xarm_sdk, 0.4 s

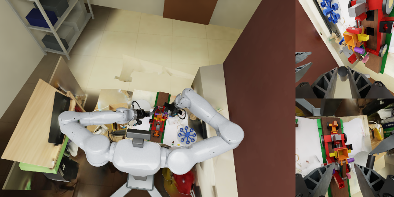R 345 -149 239, -6 42 -91, 22 89 40, 34. L 357 -49 208, 38 -78 -49, 34 61 -72, 18. Camera -155 -47 1355, 48 3 -88, 10 -99 2
right.set_servo_cartesian([345.3, -149.5, 239.5, 156.3, -8.5, 169.7])
right.set_gripper_position(345)
left.set_servo_cartesian([357.2, -49.4, 207.9, -124.3, 30.0, -172.9])
left.set_gripper_position(180)

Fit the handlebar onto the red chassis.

right.set_servo_cartesian([345.3, -149.8, 239.5, 156.3, -8.5, 169.7])
right.set_gripper_position(347)
left.set_servo_cartesian([342.4, -68.7, 214.9, -120.3, 25.8, -166.9])
left.set_gripper_position(0)
